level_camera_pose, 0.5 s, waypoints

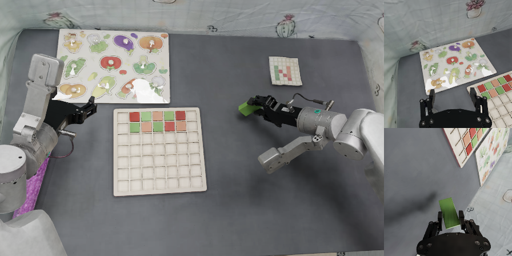R 261 760 342, -52 70 48, -62 -70 35, 32. L -157 675 302, 16 59 79, 98 1 -21, 71. Camera 840, 12 93 34, 99 -13 0
R565690335448570548438430535032 L461669326516559579598501479071

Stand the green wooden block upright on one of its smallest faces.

R559689327452573549414452486026
